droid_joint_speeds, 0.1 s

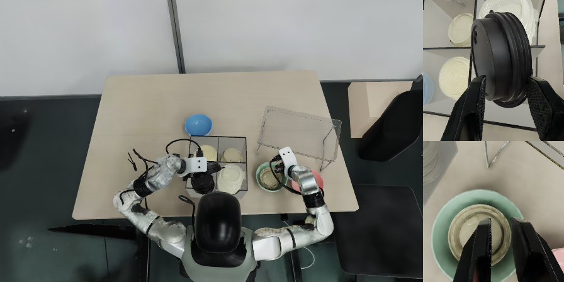R joints -40 -75 8 -6 62 71 23, 326 -234 122, 56 28 -78, 45 -89 1, 17. L joints -85 77 -35 -29 -50 64 -60, 253 71 218, 25 -59 -77, -96 -7 -25, 34. Camera -122 11 1078, 50 3 -86, 5 -100 -1

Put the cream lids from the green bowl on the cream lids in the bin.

[-0.23, 0.09, 0.39, 0.25, -0.23, 0.05, 0.09, 0.78, -0.02, 0.11, -0.09, -0.33, 0.17, -0.01, 0.04, 1.00]
